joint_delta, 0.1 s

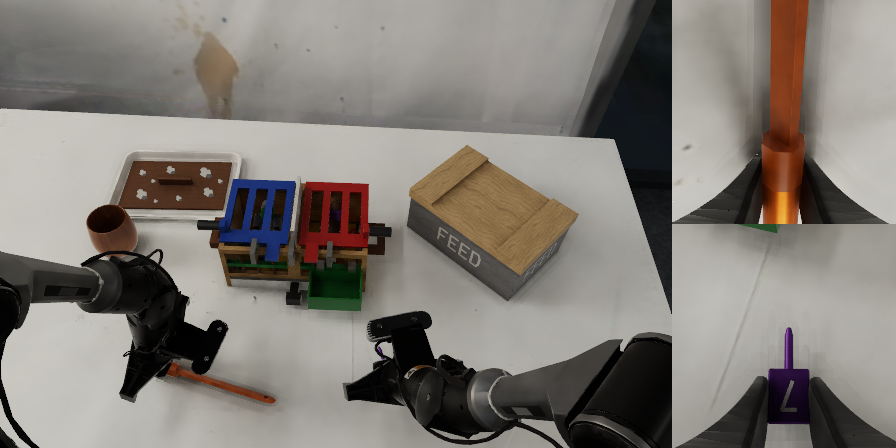R joints 44 88 -19 57 -16 -28, 223 -115 41, 54 26 -80, 33 -94 -8, 21. L joints -31 97 -37 13 37 65, 216 224 14, 3 16 -99, -97 23 0, 19. Camera -152 -69 821, 63 5 -77, 8 -100 0

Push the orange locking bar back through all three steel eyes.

R466478479502542570479 L501504499497508505481
